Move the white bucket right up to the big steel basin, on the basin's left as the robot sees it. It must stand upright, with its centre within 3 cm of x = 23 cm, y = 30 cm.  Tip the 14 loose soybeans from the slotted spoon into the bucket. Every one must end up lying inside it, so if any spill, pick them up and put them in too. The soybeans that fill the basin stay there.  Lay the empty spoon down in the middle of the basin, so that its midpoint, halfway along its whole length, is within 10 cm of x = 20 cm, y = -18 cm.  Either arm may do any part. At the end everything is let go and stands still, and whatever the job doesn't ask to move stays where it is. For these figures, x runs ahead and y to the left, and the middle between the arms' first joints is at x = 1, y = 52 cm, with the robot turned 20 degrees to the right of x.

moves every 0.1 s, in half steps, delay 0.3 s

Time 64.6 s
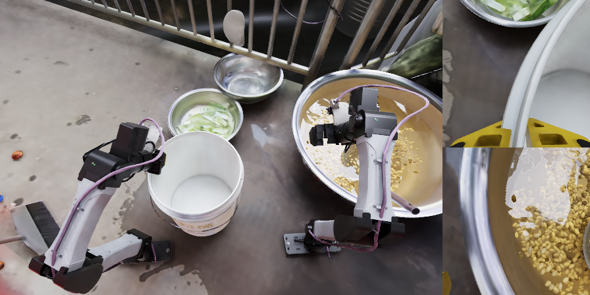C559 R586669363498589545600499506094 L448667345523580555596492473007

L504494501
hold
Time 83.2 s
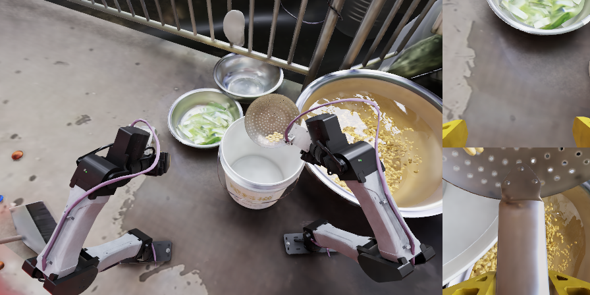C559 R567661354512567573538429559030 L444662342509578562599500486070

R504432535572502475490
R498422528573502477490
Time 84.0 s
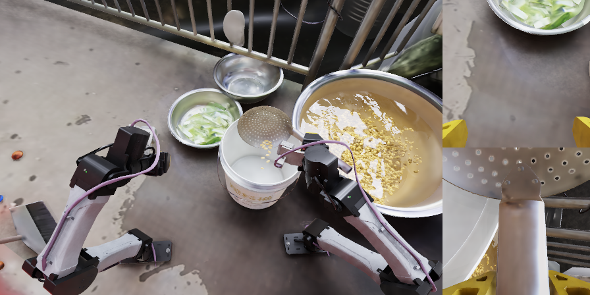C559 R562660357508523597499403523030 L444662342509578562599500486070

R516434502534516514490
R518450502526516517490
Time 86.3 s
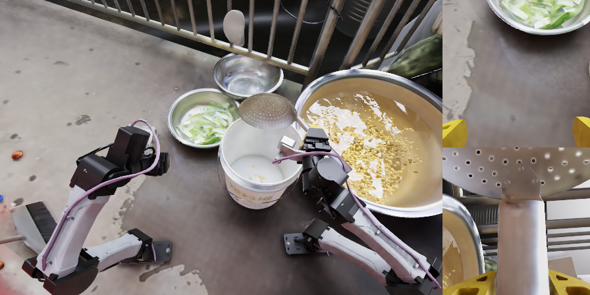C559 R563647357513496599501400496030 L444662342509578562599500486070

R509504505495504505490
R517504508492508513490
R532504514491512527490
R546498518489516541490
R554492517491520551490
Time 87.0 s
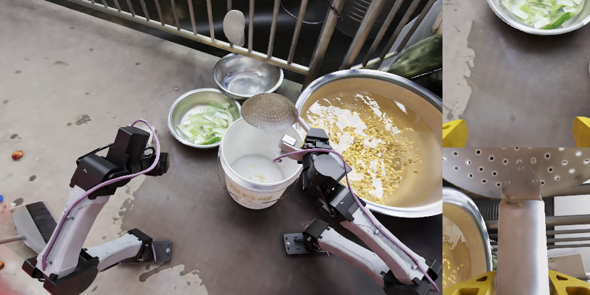C559 R567651359518504598507400502030 L444662342509578562599500486070

R553510515489518557490
R554516519487518557490
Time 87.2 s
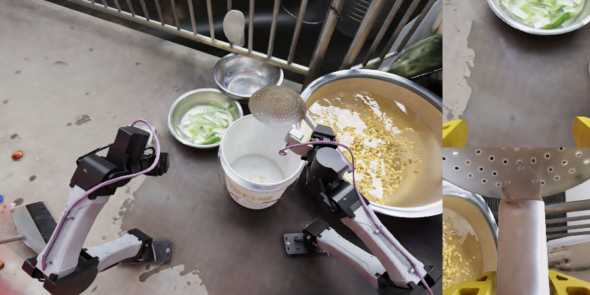C559 R571650360523507597516401503030 L444662342509578562599500486070

R554520521487518557490
R555524527489518557490
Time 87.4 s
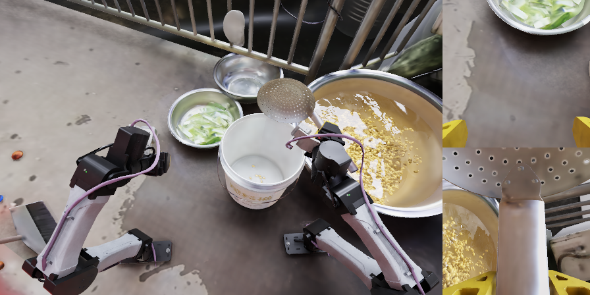C559 R578651362529515594531405505030 L444662342509578562599500486070

R555528529491518557490
R554530533493516556490
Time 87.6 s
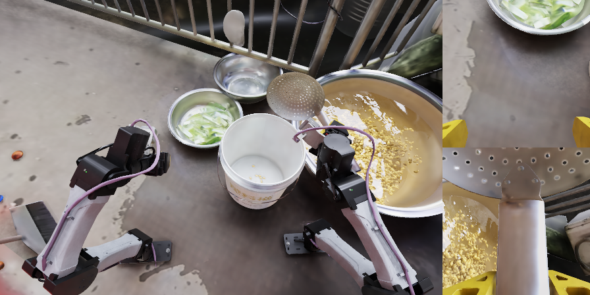C559 R584653364533523591543410507030 L444662342509578562599500486070

R552530537495516554490
R533514528501510542490
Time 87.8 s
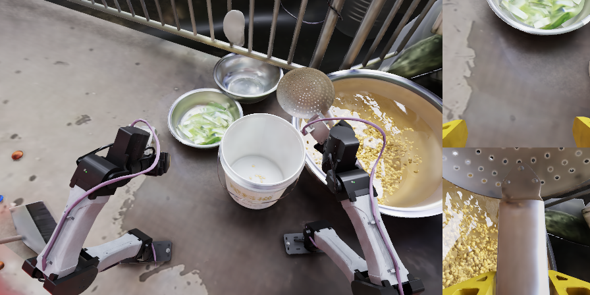C559 R590657366537532587555417508030 L444662342509578562599500486070

R530510530505510539490
R536512531505510537490
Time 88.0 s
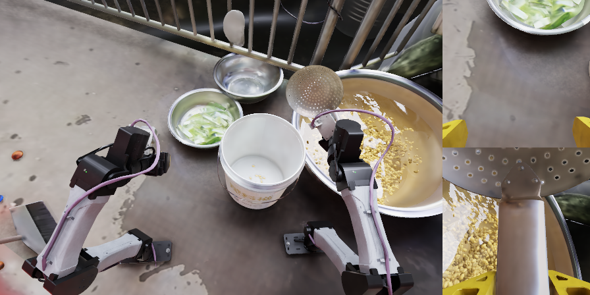C559 R596663369538542583565425508030 L444662342509578562599500486070

R540512533506512535490
R548518536506514533490
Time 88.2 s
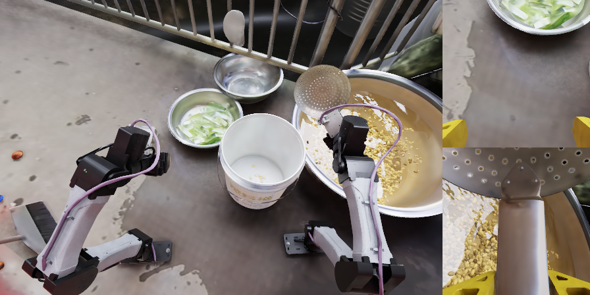C559 R599666371537547580572431507030 L444662342509578562599500486070

R546520538508514533490
R549518542510514532490
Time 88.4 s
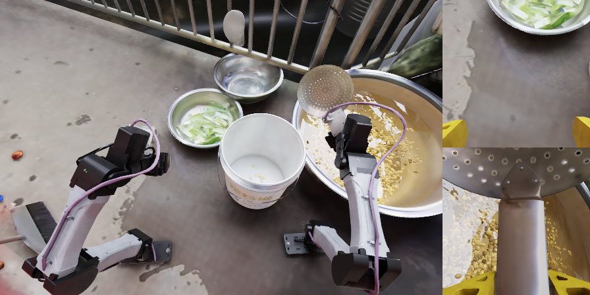C559 R603671372536552577578438505030 L444662342509578562599500486070

R553522545510516530490
R553526547510514530490
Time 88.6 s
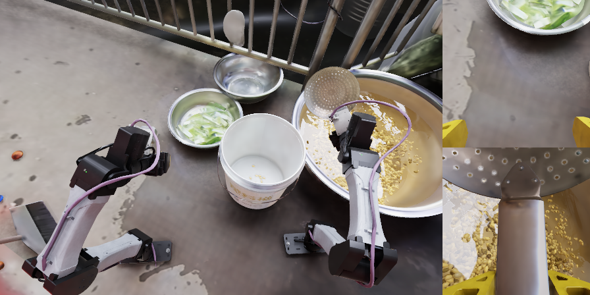C559 R607675374535557574584445503030 L444662342509578562599500486070

R555526547512514530490
R539508541513510522490
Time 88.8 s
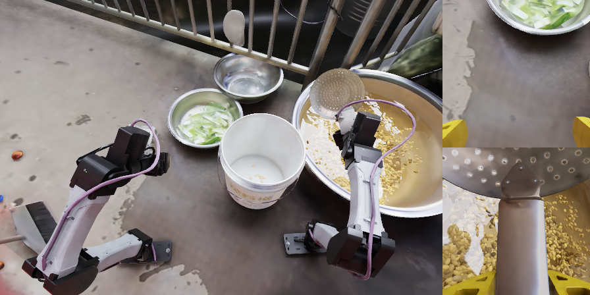C559 R612680376534561571588452499030 L444662342509578562599500486070

R539508541514510520490
R541512543514512520490
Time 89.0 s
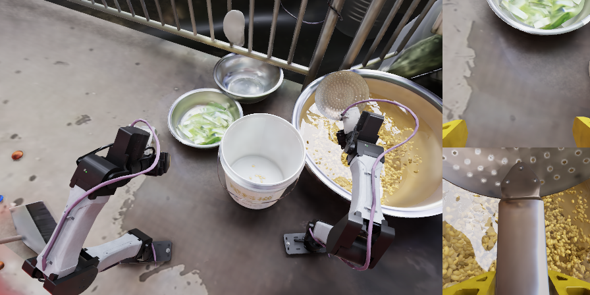C559 R616686378532565569591459495030 L444662342509578562599500486070

R552522549511514524490
R547514542510512519490
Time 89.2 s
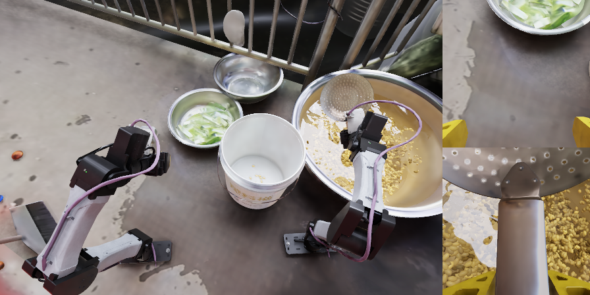C559 R619689379531567567593465492030 L444662342509578562599500486070

R547514542512512518490
R545514546514512520490
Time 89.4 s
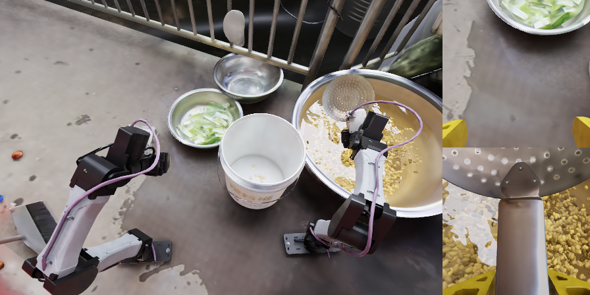C559 R622694381529569566595471489030 L444662342509578562599500486070

R554522551513514522490
R547514544510512517490
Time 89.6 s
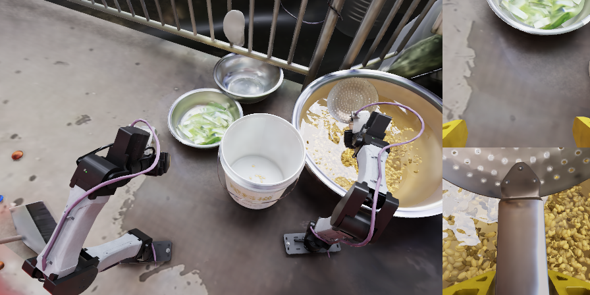C559 R626698383528572564596476485030 L444662342509578562599500486070

R543522542510510517490
R539524541510510517490
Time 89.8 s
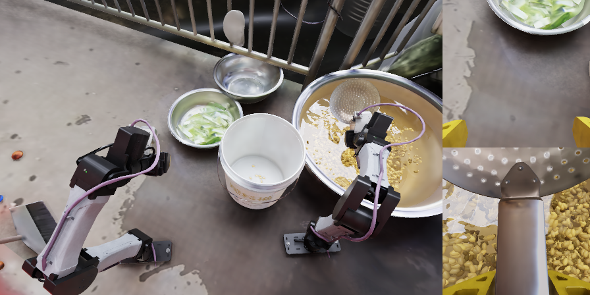C559 R629702385526573563597482481030 L444662342509578562599500486070

R545530544510512519490
R538524537508510515490
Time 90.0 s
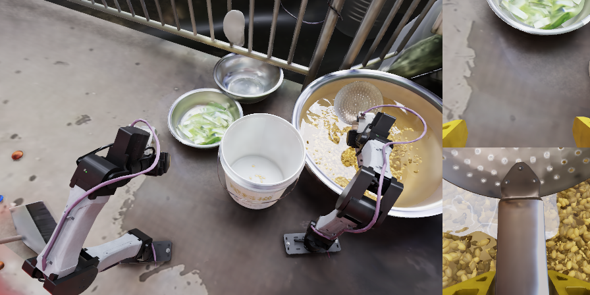C559 R632707387524575561597487478030 L444662342509578562599500486070

R528520532509508511490
R521512529509504507490
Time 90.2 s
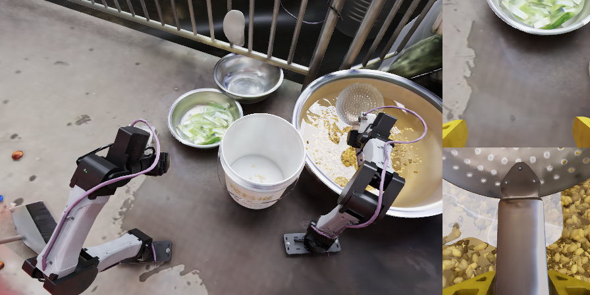C559 R635711389522576561596492475030 L444662342509578562599500486070

R518508531509502505490
R519510527507502505490
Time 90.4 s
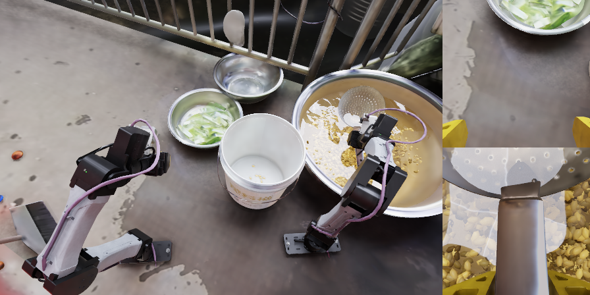C559 R637715389521578559596496472030 L444662342509578562599500486070

R517506524507502505490
R515500522508500503490
